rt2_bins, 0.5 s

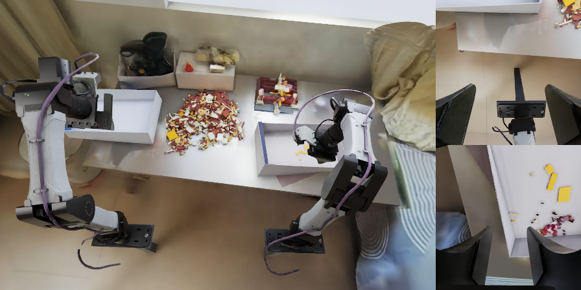R 285 -400 125, -3 24 -97, 99 -9 -5, 44. L 275 349 304, 47 0 -88, -3 -100 -1, 87. Camera -122 -21 932, 48 0 -88, 3 -100 2

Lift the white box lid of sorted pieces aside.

0 128 126 122 127 131 140 129 128 128 128 128 128 128 0
